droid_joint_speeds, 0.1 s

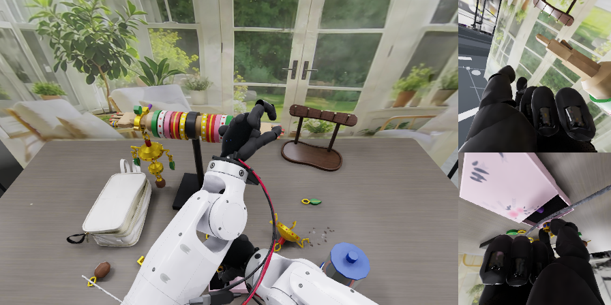R joints -84 -55 38 -107 -62 6 19, 334 15 62, -17 46 -87, -95 -33 2, 16, tips -14 -141 202, -3 -155 195, -10 -117 108, 4 -115 106, 15 -113 97. L joints 77 -96 -59 -87 56 3 22, 532 -116 369, 33 -94 2, 85 31 42, 14, tips -8 146 194, -1 154 180, -8 129 111, 4 125 96, 20 119 86. Camera 87 -21 690, 73 2 -68, 2 -100 -1

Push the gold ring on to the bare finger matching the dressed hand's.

[-0.31, 0.43, 0.07, -0.52, 0.04, 0.14, -0.03, 0.90, 0.000, 0.000, 0.000, 0.000, 0.000, 0.000, 0.000, 0.000, 0.000, 0.000, 0.000, 0.000, 0.000, 0.000, 0.000, 0.00, 0.00, 0.00, 0.00, 0.00, 0.00, 0.00, 0.83, 0.000, 0.000, 0.000, 0.000, 0.000, 0.000, 0.000, 0.000, 0.000, 0.000, 0.000, 0.000, 0.000, 0.000, 0.000]
